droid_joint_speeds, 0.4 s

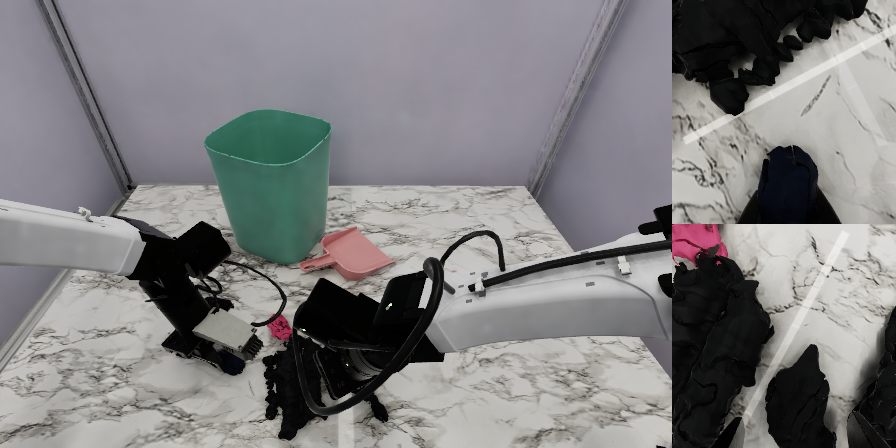R joints 69 112 75 -34 14 37, 198 -21 35, 34 20 -92, 48 -88 -1, 58. L joints -34 102 57 -41 23 83, 222 179 14, -15 -35 -93, -89 45 -3, 26. Camera -90 -1 568, 77 -1 -64, 0 -100 1

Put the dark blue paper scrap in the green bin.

[-0.01, -0.01, 0.00, 0.00, -0.01, 0.00, 0.37, 0.01, -0.19, 0.31, -0.50, 0.00, 0.00, 1.00]
